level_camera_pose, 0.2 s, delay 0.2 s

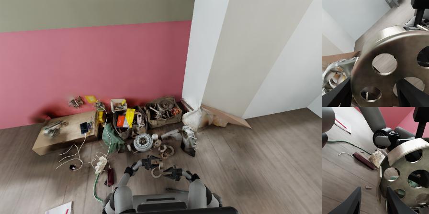R 28 1155 420, -100 -2 -9, -6 -65 76, 28. L -16 1096 489, 100 0 6, 5 64 -77, 47. Camera 1354, 0 71 71, 100 0 0
R507789355400498491494435576028 L496774372600500506505564423047

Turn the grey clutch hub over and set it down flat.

R504788356400498493496435576029 L496774372600500506505564423030
